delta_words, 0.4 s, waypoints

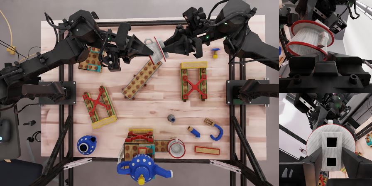R 54 499 146, -96 3 -29, -15 79 59, 30. L 5 472 122, 96 2 -28, 4 -100 6, 7. Camera 850, -5 100 0, 100 5 0

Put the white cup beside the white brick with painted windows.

R right 0 open 13 L tipaway 0 close 7
